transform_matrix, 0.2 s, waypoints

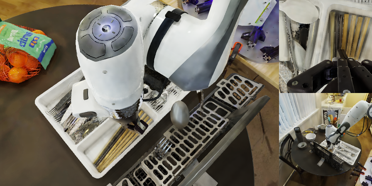R 587 47 33, 0 0 -100, -22 97 0, 0. Camera 668 192 536, -31 -34 -89, -75 66 0
matrix: -0.975 -0.224 -0.005 0.587 -0.224 0.975 -0.001 0.047 0.005 0.000 -1.000 0.033; gripper: 0.000

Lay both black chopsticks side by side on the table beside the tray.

matrix: -0.973 -0.229 -0.006 0.586 -0.229 0.973 -0.001 0.045 0.006 0.001 -1.000 0.026
